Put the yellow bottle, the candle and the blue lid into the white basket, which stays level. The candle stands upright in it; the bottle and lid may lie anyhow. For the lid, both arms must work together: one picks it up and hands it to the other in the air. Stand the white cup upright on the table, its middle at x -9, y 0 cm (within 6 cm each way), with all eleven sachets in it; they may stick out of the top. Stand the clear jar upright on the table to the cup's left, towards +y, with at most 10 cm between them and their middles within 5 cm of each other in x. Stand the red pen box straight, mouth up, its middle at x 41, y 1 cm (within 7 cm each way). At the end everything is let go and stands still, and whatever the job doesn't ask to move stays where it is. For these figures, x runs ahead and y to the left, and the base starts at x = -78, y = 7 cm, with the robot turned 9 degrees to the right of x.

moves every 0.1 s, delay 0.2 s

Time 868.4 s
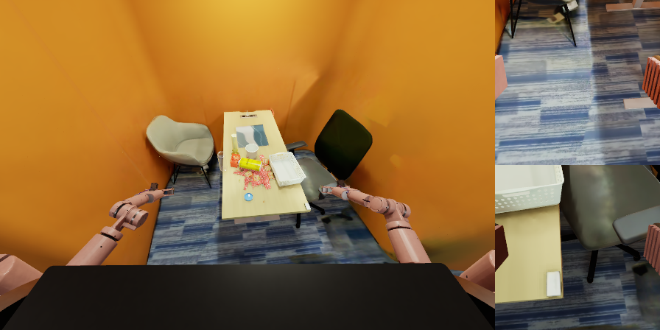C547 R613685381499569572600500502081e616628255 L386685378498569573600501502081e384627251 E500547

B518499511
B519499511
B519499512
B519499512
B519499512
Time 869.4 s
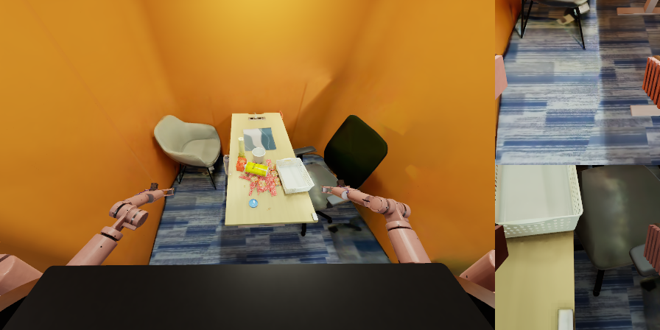C547 R612685382498569572600500503081e616628256 L386686376498569573600501503081e385628250 E500547

B519500512
B518500512
B518500511
B518500511
B519500511
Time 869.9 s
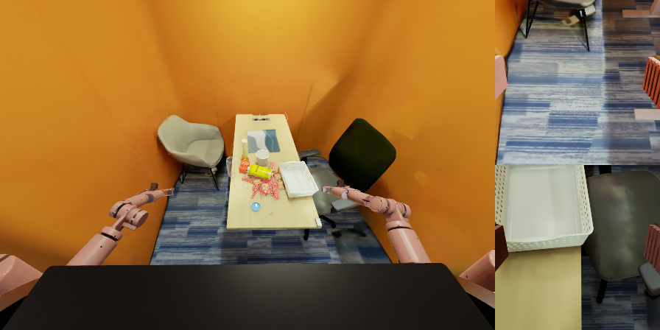C547 R611686380499569572600500502081e614629254 L384687376498569573600501502081e382629250 E500547

B519500512
B519500512
B519500512
B519500512
B519500512
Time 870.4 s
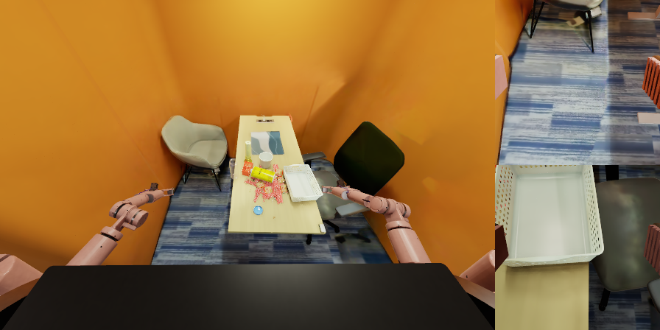C546 R613681385498569572600500503081e617624259 L386681380498569573600501503081e385623254 E500547

B519500511
B519500512
B519500511
B519500512
B519500512
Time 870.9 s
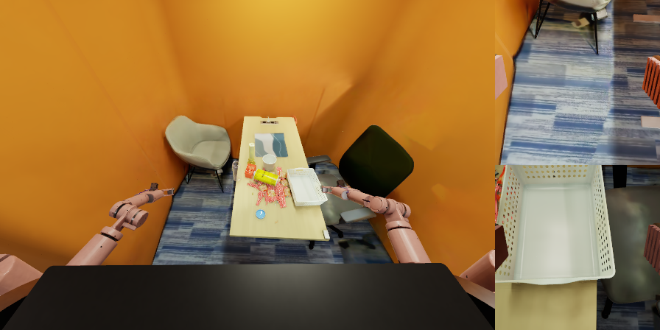C546 R611684382499569572600500502081e615626256 L385684378498569573600501502081e383626252 E500547

B519500512
B519500512
B519500512
B519500511
B519500511
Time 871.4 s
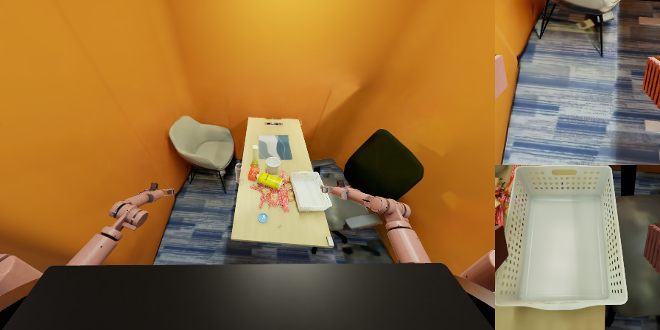C547 R613684383499569572600500502081e616626257 L386684379498569573600501502081e384626253 E500547

B519500512
B519500512
B519500512
B519500512
B518500511
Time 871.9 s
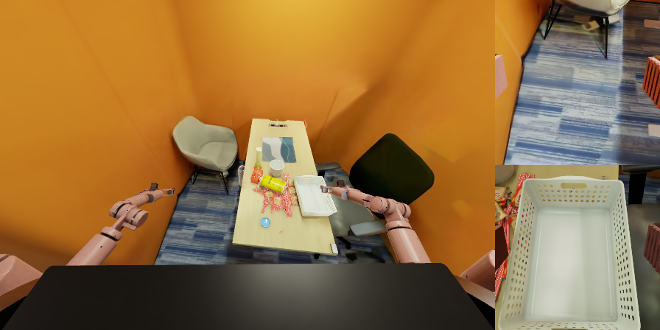C547 R615688382499569572600500502081e618631257 L388688379498569573600501502081e386630252 E500547

B518500511
B518499511
B519499512
B519500512
B519500512
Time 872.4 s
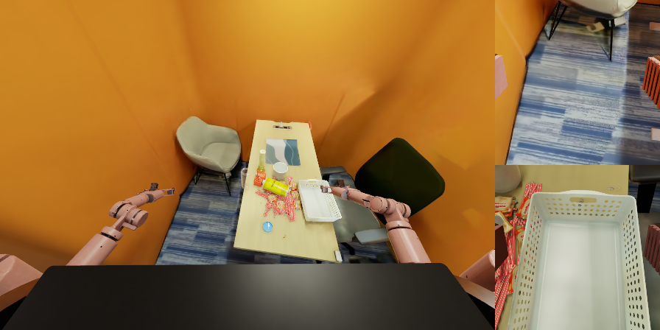C547 R611682384499569572600500502081e614625258 L384682381499569573600501501081e382624255 E500547

B519500512
B519500512
B519500511
B519500511
B519500512
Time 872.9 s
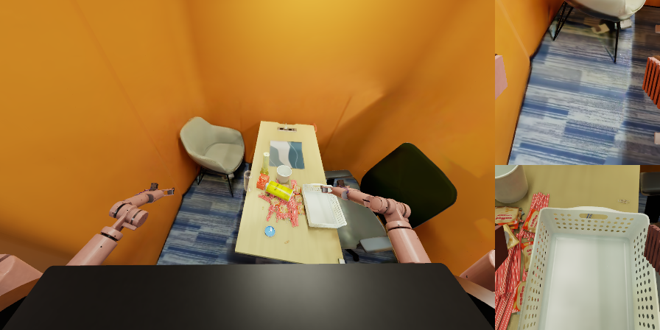C548 R607688377498569572600500503081e611630251 L380688371497569573600501503081e380630245 E500547

B519500512
B519500512
B519500512
B519500511
B519499511
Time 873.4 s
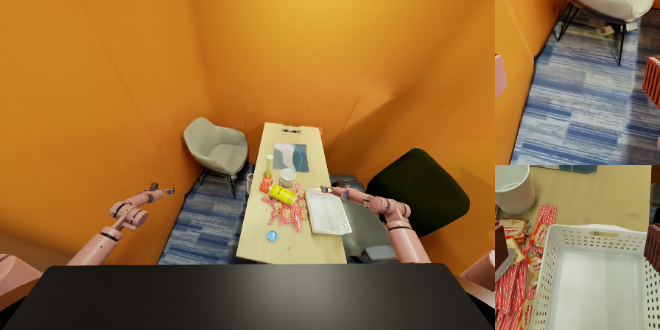C547 R612683383498569572600500503081e615626258 L385684379498569573600501502081e384625253 E500547

B519499511
B519499512
B519500512
B519500512
B519500512
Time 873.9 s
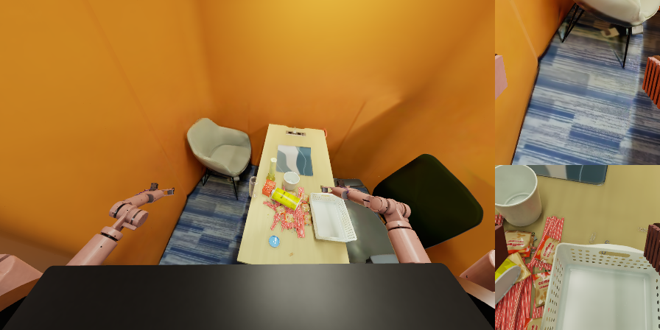C546 R612681383498569572600500503081e616624257 L386682378498569573600501503081e385623252 E500547

B519500512
B519500511
B519500511
B519500511
B519500512
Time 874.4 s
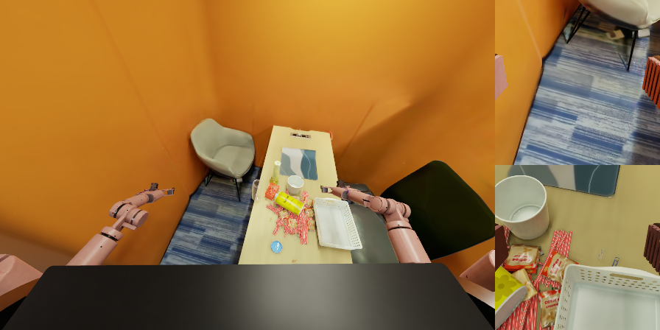C547 R614685382498569572600500503081e618628256 L387685377498569573600501503081e386627251 E500547

B519500512
B519500512
B519499512
B519499512
B519499511
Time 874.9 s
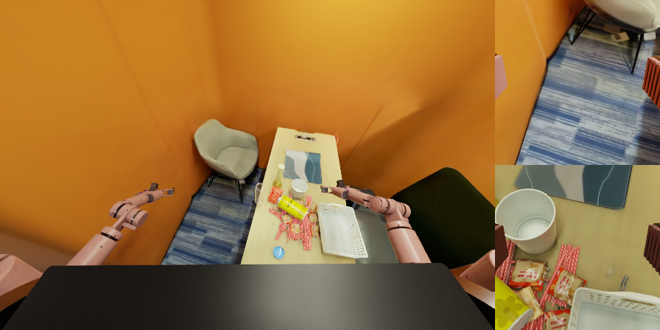C547 R611685380499569572600500502081e615628254 L385685376498569573600501502081e383627250 E500547

B519500511
B519500511
B519500512
B519500512
B519500512
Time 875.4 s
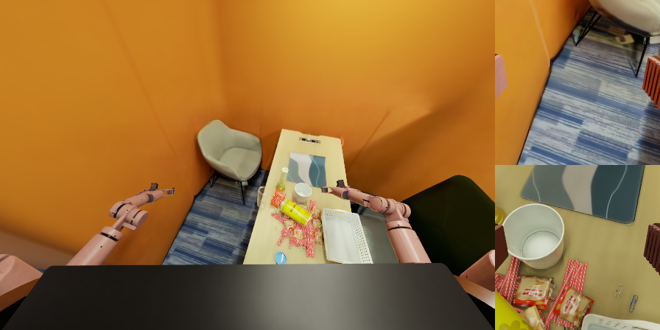C547 R614683385499569572600500502081e617625259 L387683382498569573600501502081e385625255 E500547

B519500512
B519500512
B519499511
B519499511
B519499512
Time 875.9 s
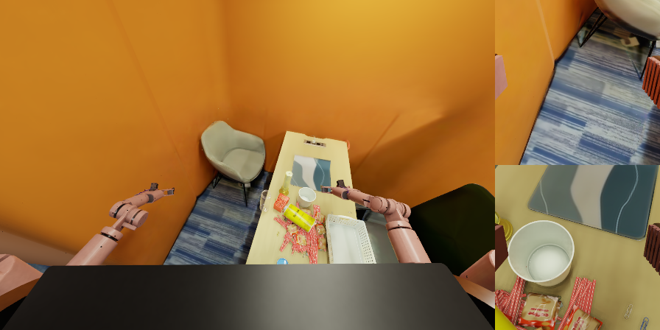C547 R612687381498569572600500503081e616630255 L386688376498569573600501503081e385629249 E500547

B514500508
B509500505
hold
hold
hold
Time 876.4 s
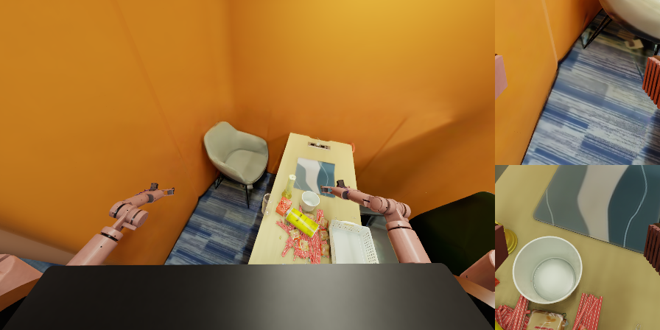C547 R613685379499569572600500502081e616628253 L386686376498569573600501502081e384627250 E500547

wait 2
R496496497499499501500 L506500497500502500500
R492491495499497502500 L512499494500504500500
R482479489498494505500 L525500486500508500500
R474470482497492507500 L537500479500511500500
R469462479497490508500 L546500473500514499500
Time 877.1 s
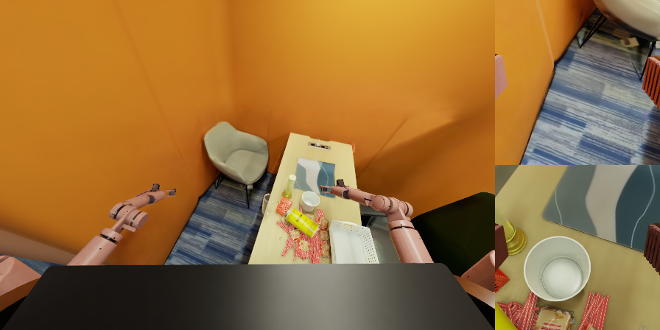C547 R609682377494570571600503506081e618628253 L391686374502569573600501497081e384627248 E500547

R465458476496488509500 L553500470500516499500
R464455477496487509500 L554501468499517500500
R463456477496488509500 L554500469500517500500
R463455477496488509500 L554499469500517500500
R463455477496488509500 L555500468499517500500
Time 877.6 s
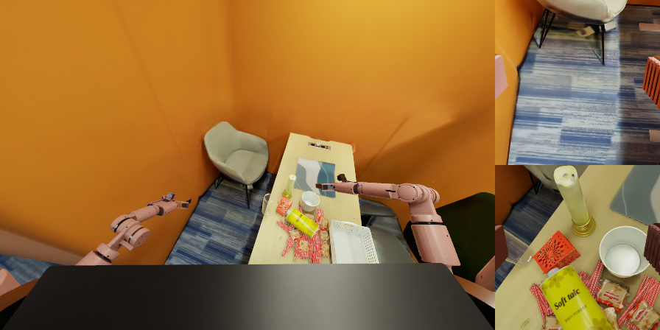C547 R590660364467572560594522526081e628625256 L419685359523568569595500468081e381627239 E500547

R464456477496488509500 L555499469500517499500
R463455477496488510500 L555499469500517499500
R463455477496488510500 L554500469500517500500
R463455477496487509500 L554499470500517500500
R467460480497489508500 L555498470500517499500
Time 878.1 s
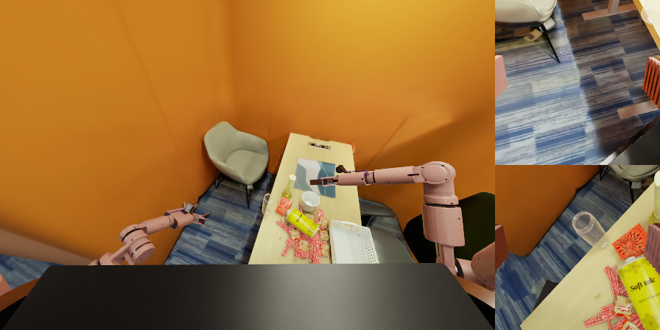C547 R569635350441568543580542543081e632622269 L449684342545568558579500439081e379627238 E500547

R471465483497491508500 L555498470500517499500
R480476488498494505500 L554499470500517500500
R489486493499496503500 L554498470501517500500
R495494497 L555498470501517499500
L555498470500517499500
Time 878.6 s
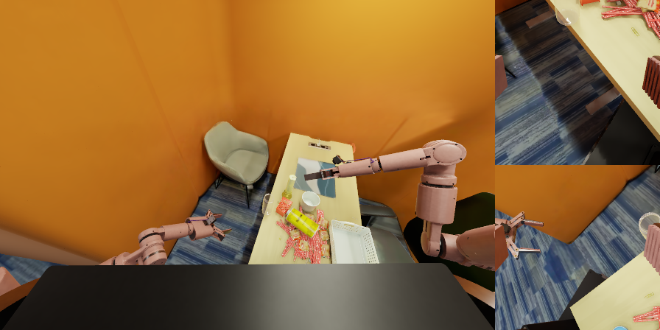C547 R554617341426561528565555553081e630618283 L479684325561568540555499416081e381628246 E500547

L554497471500516500500
L555497471501516500500
L555497471501517499500
L554497471500517499500
L555497471500517500500e545494516
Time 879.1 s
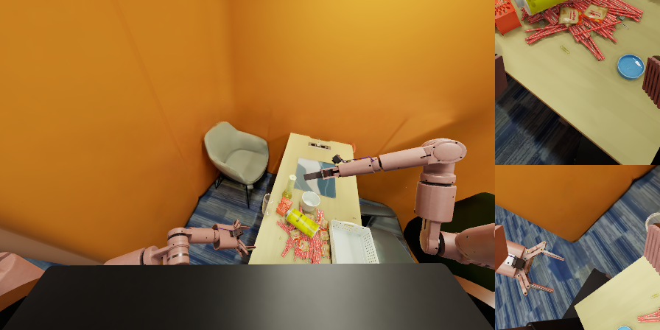C547 R553616340425561527564555553081e629617283 L509684308571568518525499403081e394629260 E500547

L555497471501517500500e551491511
L550496474499514499500
L542496479500513499500
L528497487501509500500e529489505
L517498492500505500500e521494496
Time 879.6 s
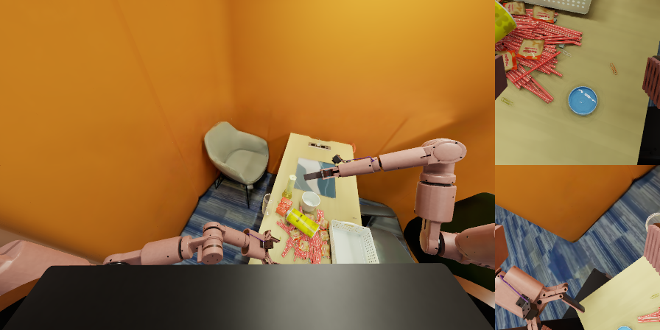C547 R553616340425561527564555553081e629617283 L537684293574567495494499400081e414624270 E500547

L509499495
hold
hold
hold
R500507500e500508499 L500507500e500508499
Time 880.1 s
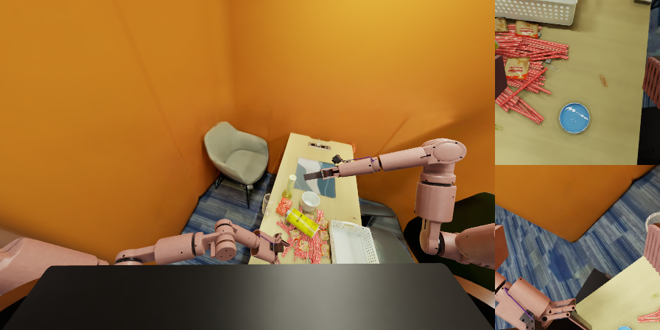C547 R554616340425561527564555553081e629618283 L543683289573567490487499401081e422622272 E500547

R500514500e500515499 L500514500e500515499
R500518500e500518499 L500517500e499518499
R500518500e500518499 L500518500e499518500
R500517500e500518499 L500518500e499518500
R500517500e500518499 L500518500e499518499
R500518500e500518499 L500517500e499518499
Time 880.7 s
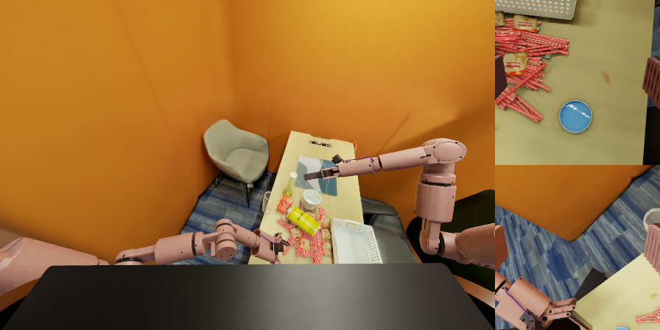C546 R557615345425561527564556553081e632616287 L547682294573567490487499401081e425620277 E500547

R500518500e500518499 L500517500e499518500
R500517500e500518499 L500518500e499518500
R500517500e500518499 L500518500e499518499
R500518500e500518499 L500518500e499518499
R500518500e500518499 L499518500e499518500
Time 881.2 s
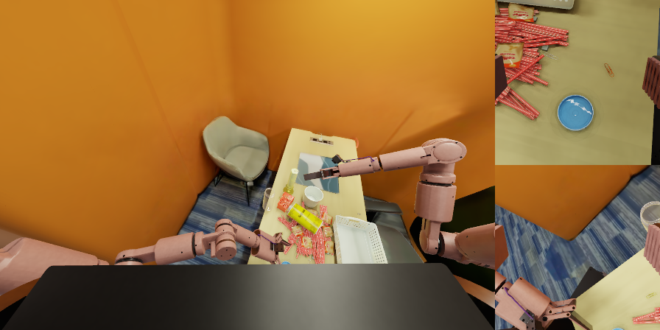C546 R555616342425561526564556554081e631617285 L545682291574567490488499401081e424621273 E500547

R500518500e500518499 L499517500e499518500
R500517500e500518499 L500517500e499518500
R500517500e500518499 L500518500e500518500
R500517500e500518499 L500518500e500518499
R500517500e500518499 L500517500e500518500
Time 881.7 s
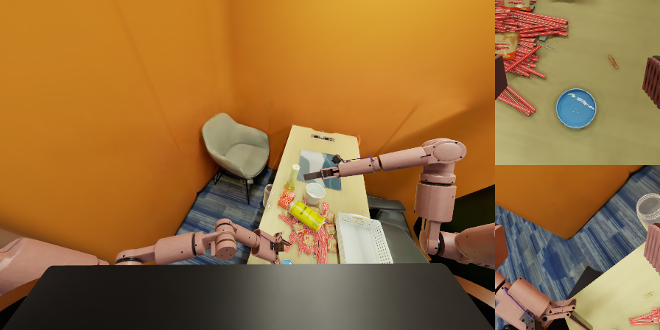C546 R551615341425561527564556553081e627616284 L541681291574567490487499401081e420620273 E500547

R500518500e500518499 L500518500e499518500
R500518500e500518499 L500518500e499518500
R500517500e500518499 L500517500e499518500
R500517500e500518499 L500517500e499518500
R500518500e500518499 L500518500e499518499
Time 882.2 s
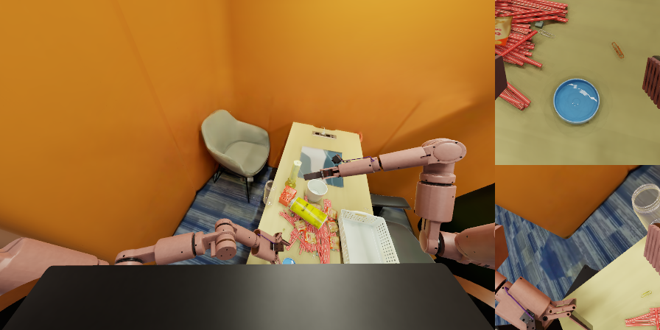C546 R555619342425561526564556553081e631620285 L545685291574567490487499401081e424624273 E500547

R500518500e500518499 L500518500e499518499
R500517500e500518499 L500517500e499518500
R500517500e500517499 L500517500e499518500
R500512500e500512499 L500512500e499512499
R500506500e500506499 L500506500e499506499
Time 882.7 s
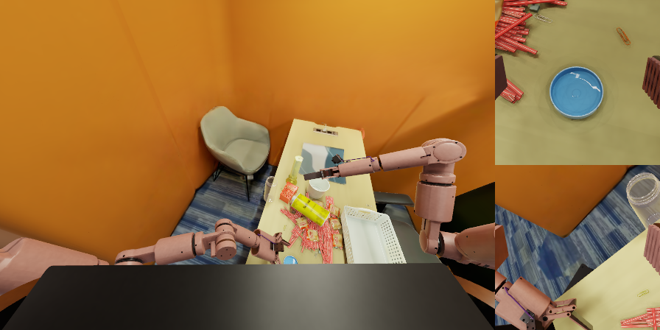C546 R556614343425561527564556553081e632615286 L546680293574567490487499401081e425618276 E500547

R500503500e501503500 L500503500e499504500
R500502500e501504501 L500502500e499505500
R500502500e501504502 L500502499e499506500
R500503500e500504500 L500504500e499505500
R500503500e500504499 L500503500e499504500
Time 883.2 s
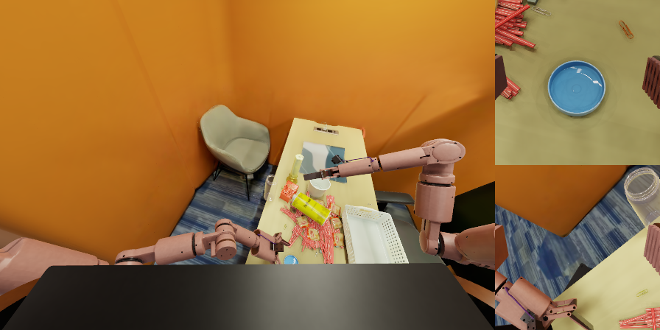C547 R554616342425561526564556553081e630617285 L545682291574567490488499401081e424620273 E500547

R500503500e501504500 L500503500e499505500
R500503500e501505501 L500503500e499506500
R500503500e500504500 L500503500e499505499
R500503500e500504500 L500503500e499504499
R500503500e500504500 L500503500e499505500
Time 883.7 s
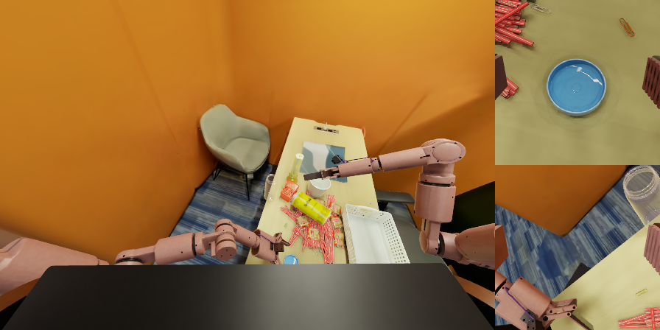C547 R555615341425561527564556553081e631616284 L545681291574567490487499401081e424620273 E500547

R500503500e501505502 L500503500e499506500
R500503500e500504500 L500503500e499505500
R500503500e501504500 L500503500e499504500
R500503500e501504501 L500503500e499505500
R500503500e501505502 L500502500e499506500
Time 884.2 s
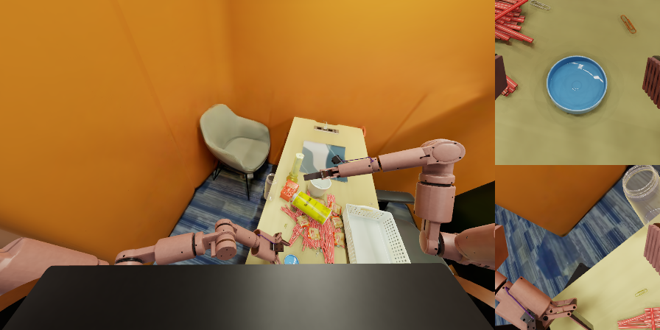C547 R555615341425561527564556553081e631616284 L545682291573567490487499401081e424620273 E500547

R500503500e500504500 L500504500e499505500
R500502500e500504500 L500503500e499504500
Re501503501 Le499504499
Re501503501 Le499504499
Re501503501 Le499504500
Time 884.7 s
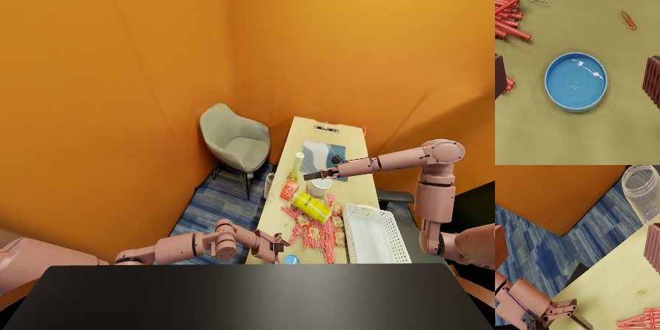C546 R554615343425561526564556553081e630615285 L544681292573567490487499401081e423619274 E500547

Re501503501 Le499504500
Re501503501 Le499504500
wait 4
L502505499
L504509499
L508518498
L511527497501499500500
L511525498
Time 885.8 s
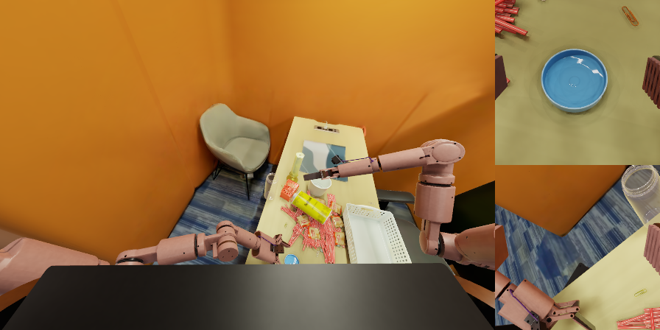C546 R554615343425561526564556553081e630615285 L545685291573567490487499401081e425618274 E500547

L510521498
L507514499499500500495
L505509500499500500495
L502505501500500500490
L500501500500500500490
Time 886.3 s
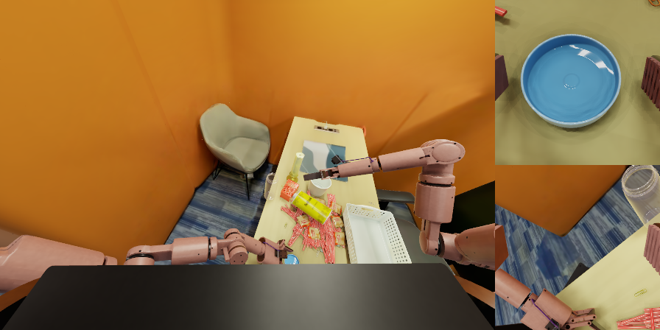C546 R554615343425561526564556553081e630615285 L550696290573567491488499401079e433614275 E500547

L500500500500500500490
L501500500500500500490
L501501500500500500490
L500501500500500500490
L500496500500500500491
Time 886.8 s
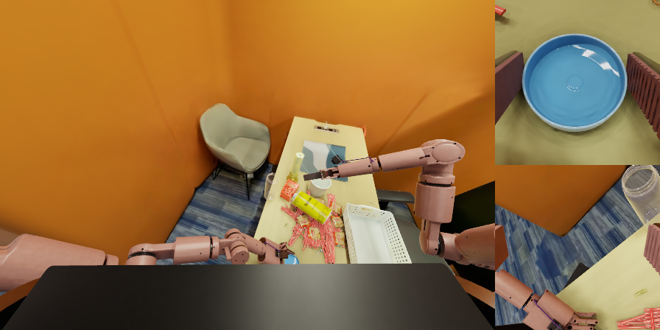C546 R554615343425561526564556553081e630615285 L551696290574567491488499401063e434613275 E500547

L500492500500500500495
L500484500500500500495
L500477500500500500495
L500483500501500500505
L500489500
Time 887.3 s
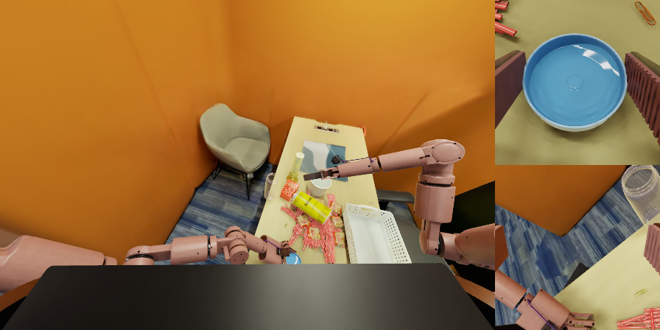C546 R554615343425561526564556553081e630615285 L551690291574567491488499401061e432614274 E500547

L500495499
hold
hold
hold
R497504501 L501494500
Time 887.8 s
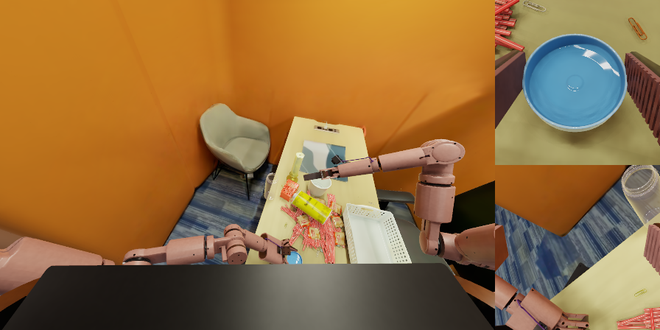C546 R554615343425561526564556553081e630616285 L551685291574567491488500401061e430616273 E500547

R493507502501501500500 L501487500
R486512504 L499472504495498499500
R481516506 L497459508490496498500
R484513505 L496463517482492496500
R489508503 L495471524475489495500
R495504501 L494478528472487496500
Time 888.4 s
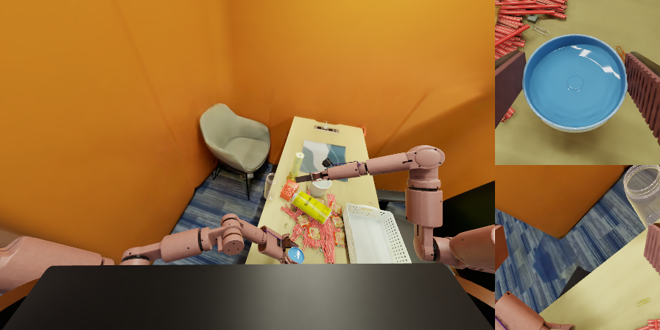C546 R548621345426561528565555553081e626618283 L550672293576564486493487401061e428616276 E500547

L493482529470486495500e490491529
L493484529470487495500e489490529
L491486530471487496500
L493483529471486495500
L493484529471487495500
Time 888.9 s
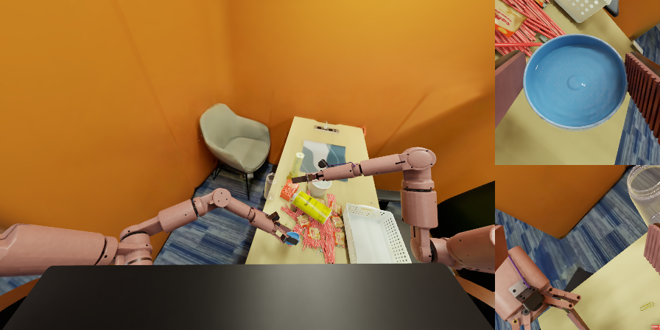C546 R546622345425561527564555553081e624618282 L546661307586545475512436424061e424611288 E500547

L494484529470487495500
L494484529470486495500
L493484529470486495500
L493484529470487495500e496491513
L493484529470487495500
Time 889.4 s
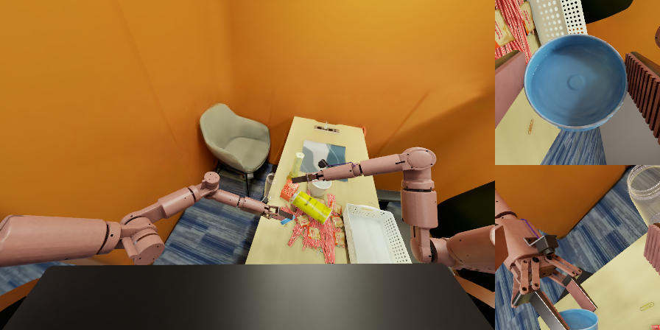C546 R546622345425561527564555553081e624618282 L543652322596521480517404477061e424607294 E500547

L492485529470487495500
L492485528471487495500
L493485528471487495500e487521481
L492487526470487495500
L492487526470487495500e487522476
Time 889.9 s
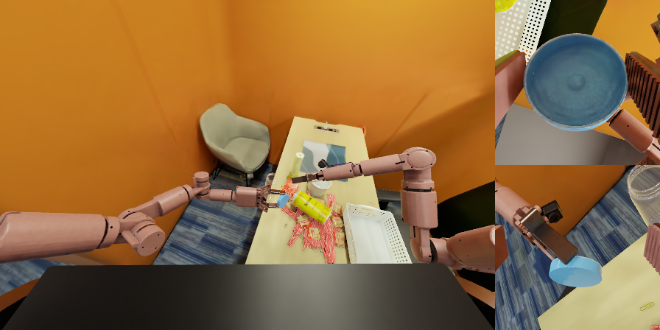C546 R546622345425561527564555553081e624618282 L538642338600504497504408538061e421607295 E500547

L492489522474488496500
L493490520477489496500
L496494513484493497500
L498496507491496499500
L499498503496498500500
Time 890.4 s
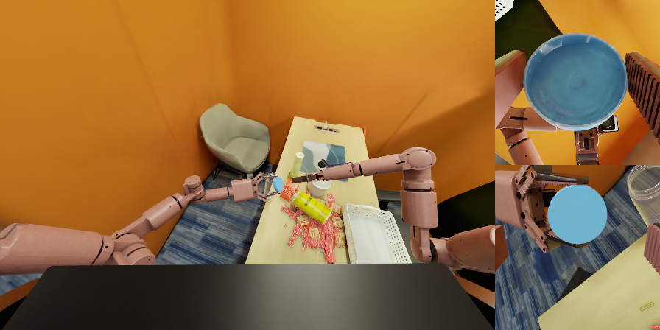C546 R546622345425561527564555553081e624618282 L534635351598499520484439577061e416615285 E500547

L499501499
hold
hold
hold
R496504502
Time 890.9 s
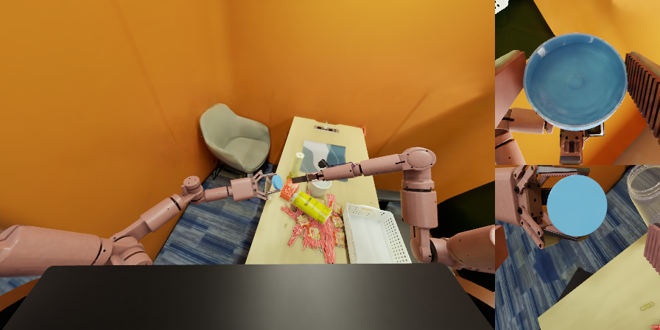C546 R546622345425561527564555553081e624618282 L534634353597500522482443580061e415616284 E500547

R492507504
R482514508
R474520512499499500500
R473520510
R474519509
R481514506500500500495
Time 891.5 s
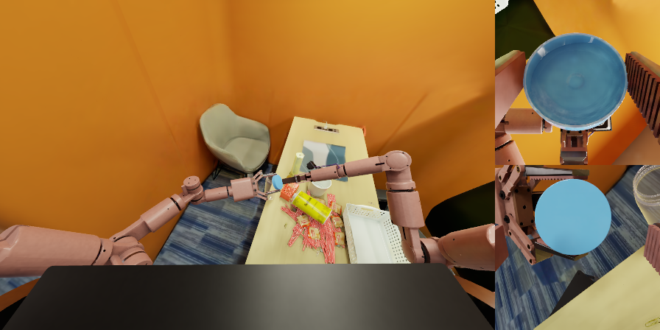C546 R537629350425561527564555553081e618620282 L534634353597500522482443580061e415616284 E500547

R488509503500500500495
R495504501500500500490
R499501499499500500490
R500501500500500500490
R500500501500500500490
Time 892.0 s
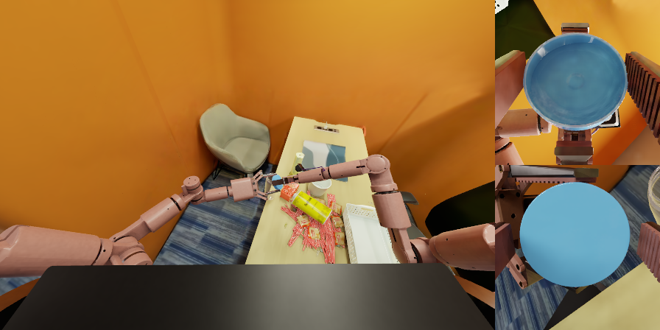C546 R530635352425561527564555553073e613620281 L534634353597500522482443580061e415616284 E500547

R500500500500500500490
R500500500500500500490
R500501500500500500490
R500501500500500500495
R500500500500500500495
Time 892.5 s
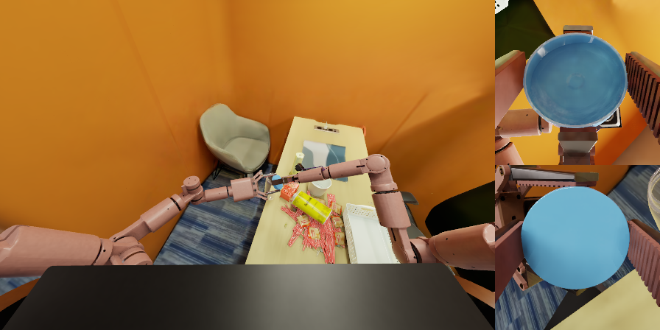C546 R530634352425561527564555553061e612620281 L534634353597500522482443580061e415616284 E500547

R500500500500500500495
R500501500500500500505
L500501501500500500521
L500501501500500500521
L500500500500500500515
